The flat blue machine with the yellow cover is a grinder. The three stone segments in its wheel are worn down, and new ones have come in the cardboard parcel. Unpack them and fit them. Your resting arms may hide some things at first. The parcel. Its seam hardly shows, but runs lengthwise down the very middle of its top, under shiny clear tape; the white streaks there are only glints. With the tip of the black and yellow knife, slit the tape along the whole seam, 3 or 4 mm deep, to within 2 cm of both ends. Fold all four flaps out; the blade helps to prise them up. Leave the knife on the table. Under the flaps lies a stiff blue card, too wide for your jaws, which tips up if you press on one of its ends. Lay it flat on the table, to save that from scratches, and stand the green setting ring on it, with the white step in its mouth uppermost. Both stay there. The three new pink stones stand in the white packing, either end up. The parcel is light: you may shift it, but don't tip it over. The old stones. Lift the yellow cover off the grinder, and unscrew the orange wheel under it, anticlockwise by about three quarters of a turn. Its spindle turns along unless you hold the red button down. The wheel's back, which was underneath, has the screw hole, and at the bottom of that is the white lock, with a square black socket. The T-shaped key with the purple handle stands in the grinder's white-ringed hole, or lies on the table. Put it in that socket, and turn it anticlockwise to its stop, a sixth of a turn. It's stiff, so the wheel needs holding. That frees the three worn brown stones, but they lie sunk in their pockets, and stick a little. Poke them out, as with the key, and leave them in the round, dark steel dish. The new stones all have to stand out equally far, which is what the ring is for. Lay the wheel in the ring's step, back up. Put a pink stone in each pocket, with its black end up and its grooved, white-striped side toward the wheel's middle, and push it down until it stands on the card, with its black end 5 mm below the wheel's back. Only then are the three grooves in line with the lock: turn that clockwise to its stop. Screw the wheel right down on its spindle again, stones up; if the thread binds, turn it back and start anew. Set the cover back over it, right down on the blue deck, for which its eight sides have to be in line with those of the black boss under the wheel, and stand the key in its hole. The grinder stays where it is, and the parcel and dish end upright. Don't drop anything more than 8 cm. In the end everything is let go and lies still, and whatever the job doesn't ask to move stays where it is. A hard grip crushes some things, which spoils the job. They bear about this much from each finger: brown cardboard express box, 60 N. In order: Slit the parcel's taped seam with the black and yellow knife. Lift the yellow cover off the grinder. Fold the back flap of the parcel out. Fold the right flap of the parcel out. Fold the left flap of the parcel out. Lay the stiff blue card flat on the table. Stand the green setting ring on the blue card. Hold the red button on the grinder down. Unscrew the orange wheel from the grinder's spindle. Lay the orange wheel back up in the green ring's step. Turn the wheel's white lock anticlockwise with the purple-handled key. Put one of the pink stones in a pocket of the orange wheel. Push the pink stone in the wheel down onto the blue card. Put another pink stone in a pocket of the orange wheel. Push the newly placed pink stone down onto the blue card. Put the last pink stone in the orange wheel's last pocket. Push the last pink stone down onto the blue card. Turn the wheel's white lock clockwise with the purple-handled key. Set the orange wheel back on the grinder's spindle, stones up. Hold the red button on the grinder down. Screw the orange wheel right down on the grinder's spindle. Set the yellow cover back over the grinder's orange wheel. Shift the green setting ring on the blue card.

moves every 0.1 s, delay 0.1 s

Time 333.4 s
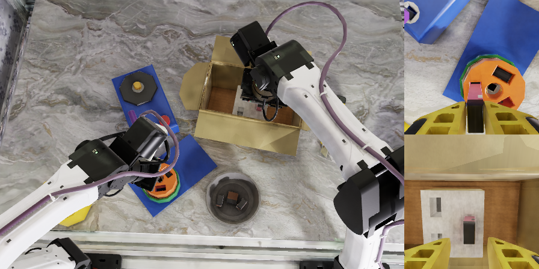C570 R533698346507595529598500479030 L467707307509596528593502463013

L500504499
L500504500
L500504500
L501502501
L502500502
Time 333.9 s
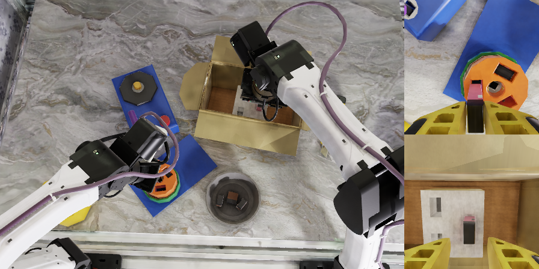C570 R533698346507595529598500479030 L467708306508596527593502463013

L502500502
L502502502
L501503501
L501503500
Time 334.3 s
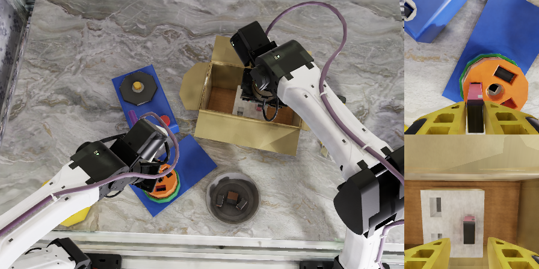C570 R533698346507595529598500479030 L467709306509596528593502463013

L500503500
L500503500
L500503500
L500504500
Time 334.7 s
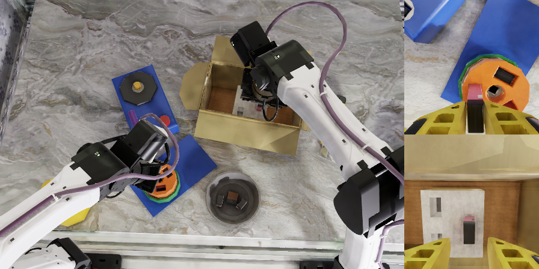C570 R533698346507595529598500479030 L467710306510596528593502463013

L500502500
hold
hold
hold
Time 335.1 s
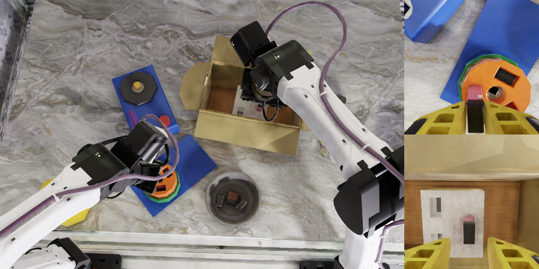C570 R533698346507595529598500479030 L467710306510595528593501463013

L501502502501500499490
L503504505502500499490
L503508505
L504511506502500498490
L503514506
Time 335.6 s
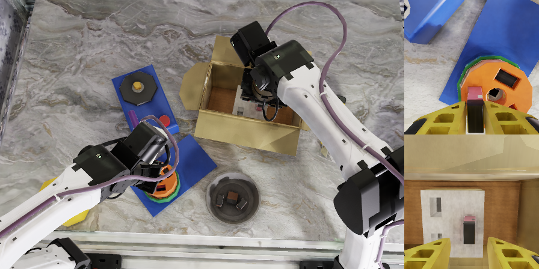C570 R533698346507595529598500479030 L467712307510595529593501463013

L503515505
L503512505
L503511504
L502511503500499500490
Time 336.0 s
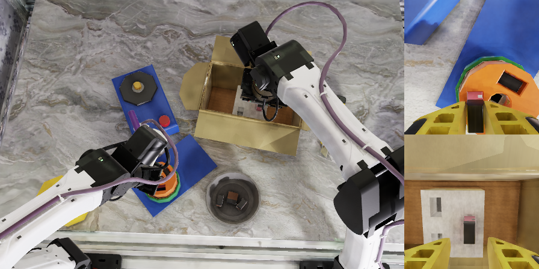C570 R533698346507595529598500479030 L467716307511595529593501462013

L501511501499499501490
L500512500
L499512499
L499509499
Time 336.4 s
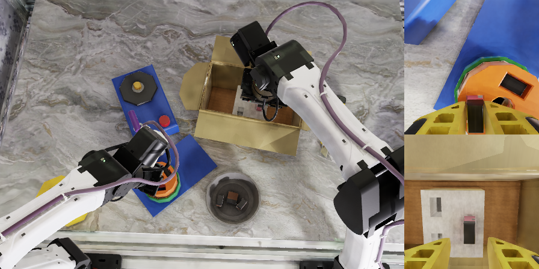C570 R533698346507595529598500479030 L467718307511595529593501462013

L499507499
L499507499
L499507499
L499507499
L499507499
L499507499
L499507499
L499507499
L499507499
L499507499
L499507499
L499507499
L499504499
L499502499
L499502499498499502514
L499502499
L497503497498499502511
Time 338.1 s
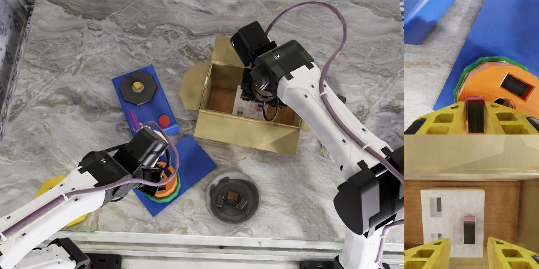C570 R533698346507595529598500479030 L467718307511595530593501462019

L496503495497499503500
L494497493496499504500
L493491492495499504500
L496482496497499503500
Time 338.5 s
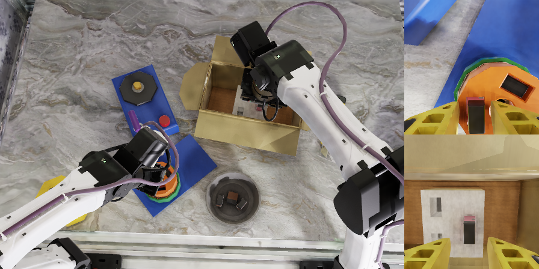C570 R533698346507595529598500479030 L467718307511595529593501462025

L500474501499499501500
L502477502
L500483501
L492491494492499504500
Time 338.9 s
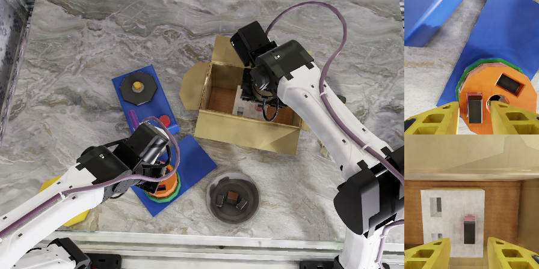C570 R533698346507595529598500479030 L468714307511595529593501462025

L486492489484499508500
L483492488479499509500
L482494485475500510500
L486495486478501508500
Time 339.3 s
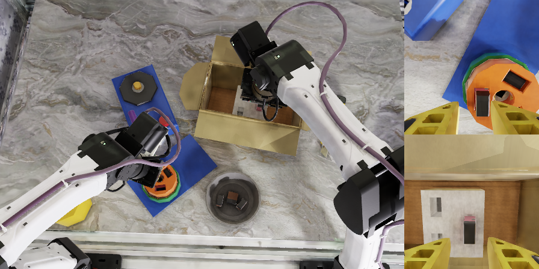C570 R533698346507595529598500479030 L465713308506598519593502465025

L491494490483501506500
L495494493488502504500
L497493496490501503500
L497493497491501502500
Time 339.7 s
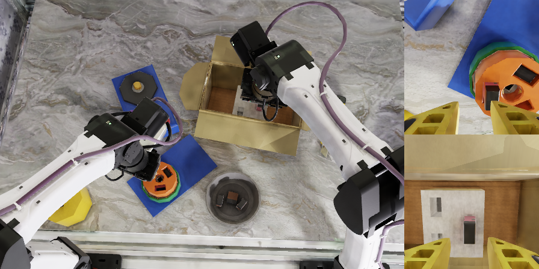C570 R533698346507595529598500479030 L464713308500600507593502464025

L497495496493501502500
L497497493494501502500
L497498492494501502500
L497500492494501502500
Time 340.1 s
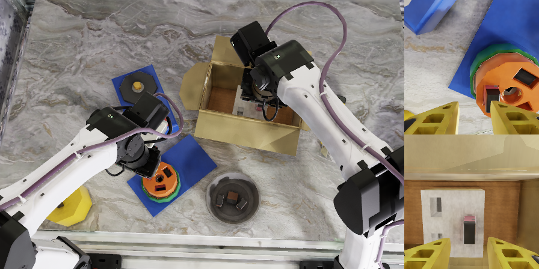C570 R533698346507595529598500479030 L464712309500600505593501464025

L497499492494500502500
L496499492495500502500
L496498493495500502500
L496498493495500502500
L496498493495500502500
L496498493495500502500
L496498493496500502500
